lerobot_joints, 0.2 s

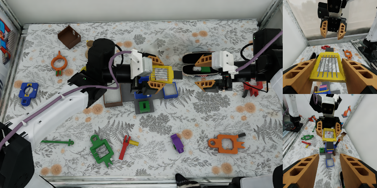R joints -3 90 83 -65 -67 -87, 323 -167 284, 17 91 -38, 96 -7 26, 47. L joints -32 100 72 9 54 25, 335 -58 263, 6 -98 -18, -99 -3 -14, 56. Camera 5 -2 845, 42 0 -91, -1 -100 -1
{"right_j1.pos": -2.5, "right_j2.pos": 89.8, "right_j3.pos": 83.4, "right_j4.pos": -65.3, "right_j5.pos": -66.6, "right_j6.pos": -87.2, "right_grip.pos": 51, "left_j1.pos": -32.4, "left_j2.pos": 100.0, "left_j3.pos": 71.6, "left_j4.pos": 9.0, "left_j5.pos": 53.8, "left_j6.pos": 24.9, "left_grip.pos": 60}

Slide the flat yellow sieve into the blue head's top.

{"right_j1.pos": -2.5, "right_j2.pos": 89.8, "right_j3.pos": 83.4, "right_j4.pos": -65.3, "right_j5.pos": -66.6, "right_j6.pos": -87.2, "right_grip.pos": 52, "left_j1.pos": -32.9, "left_j2.pos": 103.0, "left_j3.pos": 73.1, "left_j4.pos": 13.3, "left_j5.pos": 56.3, "left_j6.pos": 28.8, "left_grip.pos": 47}
